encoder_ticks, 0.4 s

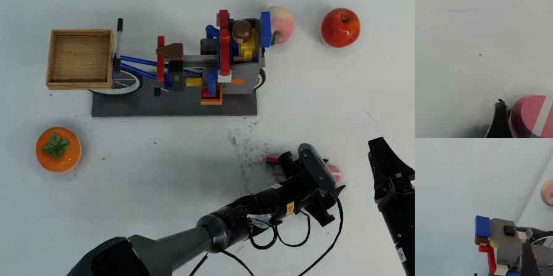R joints 0 61 -21 -27 -31 95, 331 -248 244, 96 24 -14, -7 -29 -95, 31. L joints -54 141 -94 13 -14 -12, 358 -229 16, 45 -74 -50, -85 -52 0, 49. Camera 96 -8 934, 34 1 -94, 2 -100 0
2043,2744,1805,1736,1691,3126,31,1438,3649,975,2201,1893,1909,49

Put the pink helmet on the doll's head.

2043,2744,1805,1736,1691,3126,31,1441,3650,973,2228,1893,1886,26
